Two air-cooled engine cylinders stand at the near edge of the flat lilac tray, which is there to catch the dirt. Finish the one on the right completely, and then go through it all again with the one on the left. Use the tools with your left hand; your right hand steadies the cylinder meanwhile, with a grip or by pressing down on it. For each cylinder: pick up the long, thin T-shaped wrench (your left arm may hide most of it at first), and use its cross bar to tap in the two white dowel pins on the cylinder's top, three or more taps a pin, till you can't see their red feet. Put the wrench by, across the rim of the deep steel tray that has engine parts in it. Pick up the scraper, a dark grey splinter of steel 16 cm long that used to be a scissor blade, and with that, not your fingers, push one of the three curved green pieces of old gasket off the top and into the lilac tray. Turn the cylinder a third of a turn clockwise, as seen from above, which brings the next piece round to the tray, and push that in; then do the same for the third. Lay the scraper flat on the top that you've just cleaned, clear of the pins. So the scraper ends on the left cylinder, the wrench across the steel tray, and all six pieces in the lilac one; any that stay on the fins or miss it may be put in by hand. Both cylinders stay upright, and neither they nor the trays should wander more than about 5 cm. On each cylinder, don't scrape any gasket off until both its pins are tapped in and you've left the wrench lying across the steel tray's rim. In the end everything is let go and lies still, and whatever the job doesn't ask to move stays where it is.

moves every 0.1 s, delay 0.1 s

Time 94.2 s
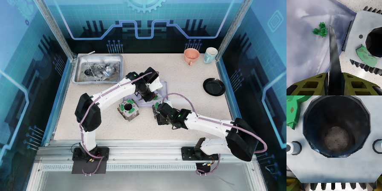C560 R531730343483587547596504528065 L503708366529593523554504416017

R511507495498506495490
R514511491496505493490
R516515488494505492490
R516514488494504493490
R510507495497504496490
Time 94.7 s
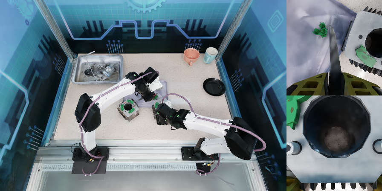C560 R530730343484587547597504526065 L503708366529593523554504416017

R505499502501504499490
R505500502501504499490
R506500501500504498490
R507501500500504498490
R507501501500504498490
R507501501500504498490
R507501500500504498490
R507500501500504498490
R506500501500504498490
R505500501501503498490
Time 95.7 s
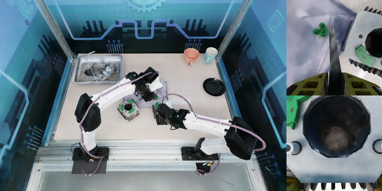C560 R530730343484587547597504524065 L503708366529593523554504416017

R505500500501502498490
R505500501
R505500501
R505500500
R502500500500500499490
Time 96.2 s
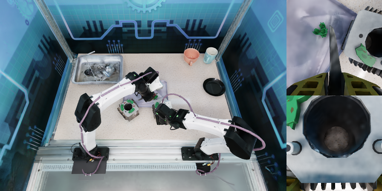C560 R530730343485587548597504523065 L503708366529593523554504416017

R499500500
R499500500500500500528
R499500500500500500528
R498500500499499501522
R491500499498497504500
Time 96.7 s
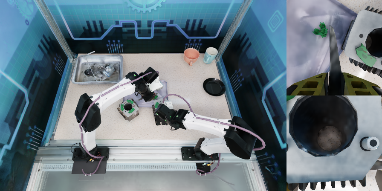C560 R534731343491587549598498520092 L503708366529593523554504416017

R488500499498496505500
R488500499498496506500
R488500499498496506500
R489499499498497505500
R492495496500497504500
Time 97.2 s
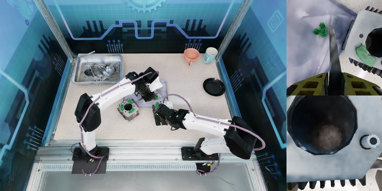C560 R532731343489587548598501521092 L503708366529593523554504416017

R496490493501497502500
R500478487502497500500
R504466482
R507455479501497498500
R514451479500498497500
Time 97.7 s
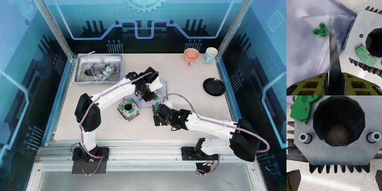C560 R530724340483586548597505525092 L503708366529593523554504416017

R524467484499492495500
R531483488499485493500
R534499491498477492500
R532507493498472492500
R527513492497468492500
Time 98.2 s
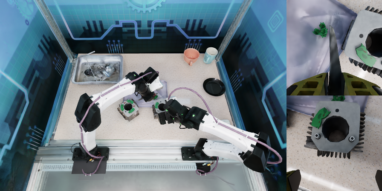C560 R535710340475584549593506536092 L503708366529593523554504416017

R521513492497465493500
R515512494497464494500
R512511495497462496500
R509511496497461497500
R507510497497461498500
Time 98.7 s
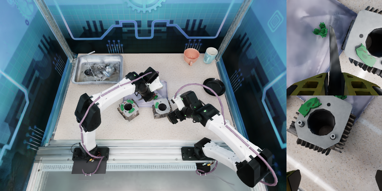C560 R546711345466585539576501565092 L503708366529593523554504416017

R502507499497461499500
R500501502499461501500
R498496505500461502500
R498497504500462503500
R498498503499463503500
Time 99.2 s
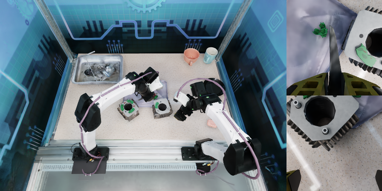C560 R550713352457587522546501589092 L503708366529593523554504416017

R498499503498464503500
R498500502498465503500
R497501502497465503500
R497502501496466503500
R497503501495467503500
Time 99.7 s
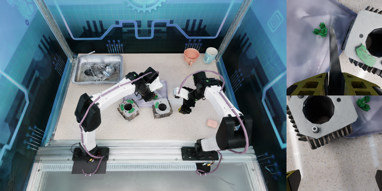C560 R551714361453588506508498600092 L503708366529593523554504416017

R494507498494469504500
R492510494494472504500
R488513486493480504500
R486512481493488504500
R486509479493493504500
